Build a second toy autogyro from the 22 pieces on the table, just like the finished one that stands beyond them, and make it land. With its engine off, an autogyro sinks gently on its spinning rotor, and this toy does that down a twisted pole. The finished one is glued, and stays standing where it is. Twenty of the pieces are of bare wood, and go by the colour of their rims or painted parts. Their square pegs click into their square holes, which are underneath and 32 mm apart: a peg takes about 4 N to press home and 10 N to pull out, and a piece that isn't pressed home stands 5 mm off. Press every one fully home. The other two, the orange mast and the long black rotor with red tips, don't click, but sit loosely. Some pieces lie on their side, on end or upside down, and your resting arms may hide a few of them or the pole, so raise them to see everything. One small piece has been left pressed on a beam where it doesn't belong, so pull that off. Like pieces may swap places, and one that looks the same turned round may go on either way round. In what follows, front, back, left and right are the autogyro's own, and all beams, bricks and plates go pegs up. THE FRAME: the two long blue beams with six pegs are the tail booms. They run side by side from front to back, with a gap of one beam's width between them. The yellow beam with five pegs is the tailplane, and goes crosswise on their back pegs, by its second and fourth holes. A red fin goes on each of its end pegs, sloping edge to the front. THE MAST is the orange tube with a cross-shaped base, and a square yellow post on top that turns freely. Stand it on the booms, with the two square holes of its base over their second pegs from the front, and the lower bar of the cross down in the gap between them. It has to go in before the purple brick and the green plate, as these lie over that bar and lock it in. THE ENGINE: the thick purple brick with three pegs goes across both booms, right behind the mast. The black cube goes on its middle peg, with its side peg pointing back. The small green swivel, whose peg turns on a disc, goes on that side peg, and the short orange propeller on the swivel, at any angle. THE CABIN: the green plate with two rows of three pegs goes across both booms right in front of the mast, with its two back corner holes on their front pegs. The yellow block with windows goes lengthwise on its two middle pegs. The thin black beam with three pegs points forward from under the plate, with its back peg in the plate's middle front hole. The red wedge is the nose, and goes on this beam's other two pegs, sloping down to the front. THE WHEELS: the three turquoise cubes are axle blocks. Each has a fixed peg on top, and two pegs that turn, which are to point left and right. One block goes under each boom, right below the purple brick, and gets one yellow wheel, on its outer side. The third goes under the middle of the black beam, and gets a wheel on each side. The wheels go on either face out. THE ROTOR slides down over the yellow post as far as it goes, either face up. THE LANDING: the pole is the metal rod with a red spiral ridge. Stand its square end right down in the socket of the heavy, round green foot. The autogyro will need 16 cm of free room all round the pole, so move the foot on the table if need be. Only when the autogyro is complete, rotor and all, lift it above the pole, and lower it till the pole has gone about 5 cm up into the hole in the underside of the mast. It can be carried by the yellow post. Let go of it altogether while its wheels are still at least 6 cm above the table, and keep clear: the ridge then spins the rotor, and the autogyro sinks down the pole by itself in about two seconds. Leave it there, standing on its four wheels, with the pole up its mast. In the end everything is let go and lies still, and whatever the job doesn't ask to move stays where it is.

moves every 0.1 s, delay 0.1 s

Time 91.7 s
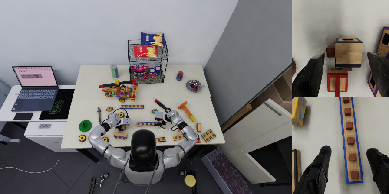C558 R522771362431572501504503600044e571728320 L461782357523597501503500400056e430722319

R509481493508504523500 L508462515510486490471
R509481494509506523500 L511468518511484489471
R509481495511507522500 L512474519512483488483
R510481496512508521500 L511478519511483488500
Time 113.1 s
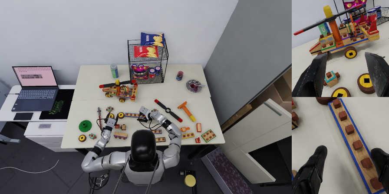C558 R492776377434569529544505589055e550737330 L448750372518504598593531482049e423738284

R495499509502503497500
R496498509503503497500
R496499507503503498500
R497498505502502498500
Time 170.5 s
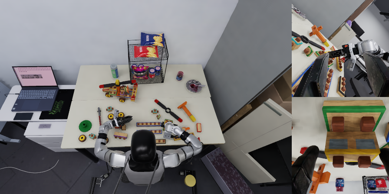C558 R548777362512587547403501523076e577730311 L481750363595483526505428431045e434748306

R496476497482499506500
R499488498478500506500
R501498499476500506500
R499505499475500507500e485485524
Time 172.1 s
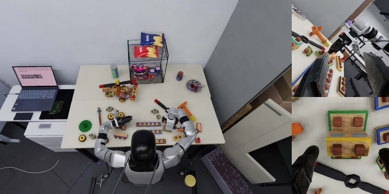C558 R548773362500600499402501522076e568720326 L481750363595483526506428431045e434748306

hold
hold
hold
R500506501
R500512501
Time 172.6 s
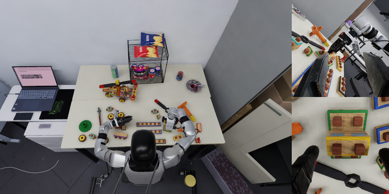C558 R548773362500600499403500523076e568720326 L481750363595483526506428431045e434748306

R501519500
R502523499
R502521500
R502518501
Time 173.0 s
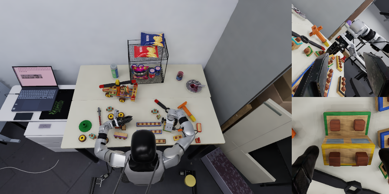C558 R547779362499600499403500523076e567723326 L481750363595483526506428431045e434748306

R502513500
R501510500
R501506500
R501504499
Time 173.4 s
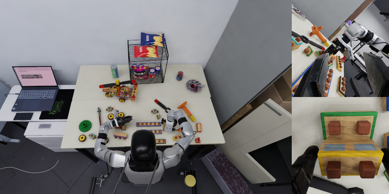C558 R548783363500600499403500523076e566725327 L481750363595483526506428431045e434748306

R501503498
R501503498
R501502499500500500460
R500502499500500500460
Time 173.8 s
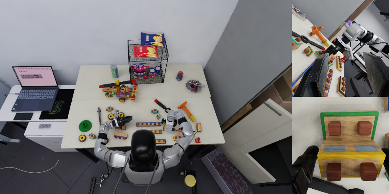C558 R548784363500600499403500523070e566725327 L481750363595483526506428431045e434748306

R500501499500500500460
R500501499500500500460
R500501499500500500460
R500493499
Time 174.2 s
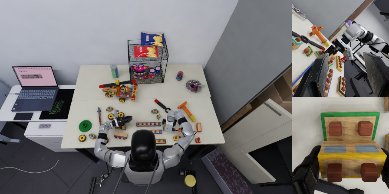C558 R548784363500600499403500523063e566725326 L481750363595483526506428431045e434748306

R500485499
R499475492501495501490
R497469487502490503490
R494469477503486503490
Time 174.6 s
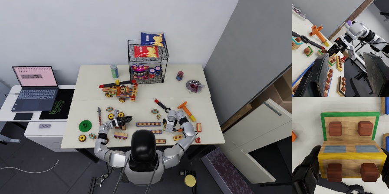C558 R549779361500600499402500521063e569723325 L481750363595483526506428431045e434748306

R490473470503484503490
R491480473502487503490
R491488470501489502490
R492493469501492500490e512486482
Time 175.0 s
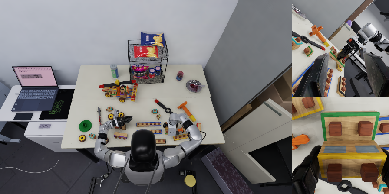C558 R548771351498600502400498505063e575717318 L481750363595483526506428431045e434748306

R493495468501493499490e511486482
R494498478500495500490
R496504483
R498508487499500499490
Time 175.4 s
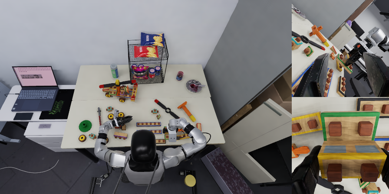C558 R546769342498600502400498497063e579714313 L481750363595483526506428431045e434748306

R499509488
R499508490499500499490
R501506492
R501505493499500499490
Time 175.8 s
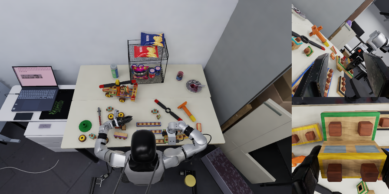C558 R545772338498600501400498497063e579714311 L481750363595483526506428431045e434748306

R501505493
R501506493499500498490
R501506493
R501504496
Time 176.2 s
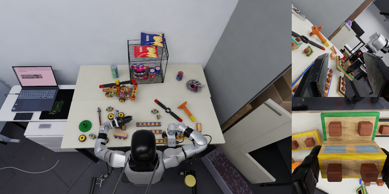C558 R545774335499600500400499496063e580715310 L481750363595483526506428431045e434748306

R501502497
hold
hold
hold
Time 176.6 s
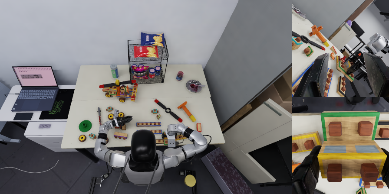C558 R545774335500600500400500496063e580715310 L481750363595483526506428431045e434748306

R502501499
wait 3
R497501497
R495502494
R494502493
R495501494
R496501495
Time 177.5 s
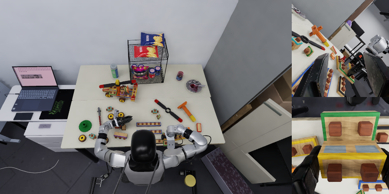C558 R544775333500600500400500497063e580715310 L481750363595483526506428431045e434748306

R496502494500500501490
R497503496
R497503498
R497503499
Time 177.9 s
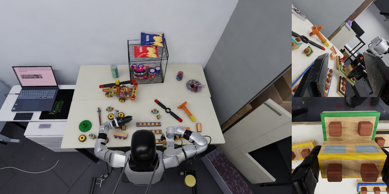C558 R543776331500600500400500497063e580716309 L481750363595483526506428431045e434748306

R497503498
R498502499
R498501499
R498501499
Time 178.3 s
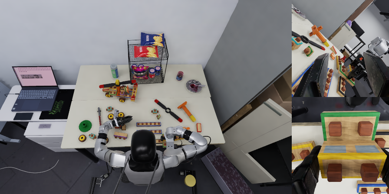C558 R543776331500600500400500497063e580716310 L481750363595483526506428431045e434748306

hold
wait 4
R499501500
R499502500
R500502500
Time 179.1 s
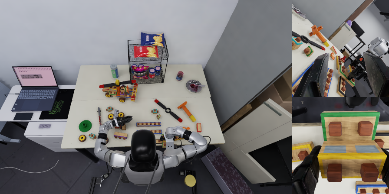C558 R542777331499600500400499497063e580717310 L481750363595483526506428431045e434748306

R499502500
R499502500
R499502500
R499502501
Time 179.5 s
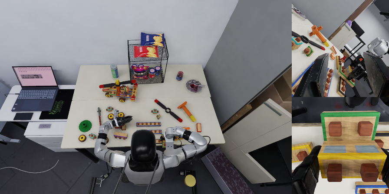C558 R542777331500600500400500497063e580717310 L481750363595483526506428431045e434748306

R500502501
R501502501
R502502500
R503502499
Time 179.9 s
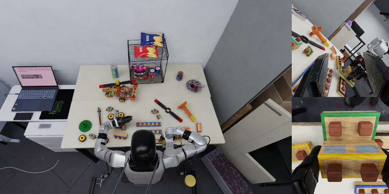C558 R542777331499600500400499496063e580717310 L481750363595483526506428431045e434748306

R502502498
R502502497
R502503497
R501503497
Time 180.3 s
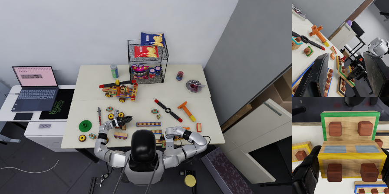C558 R542777331499600501400499496063e580717310 L481750363595483526506428431045e434748306

R500503498
R500503499
R501504499
R501505500
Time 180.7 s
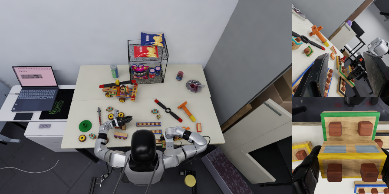C558 R542777331499600501400499496063e580717310 L481750363595483526506428431045e434748306

R501505500
R501503499
hold
hold
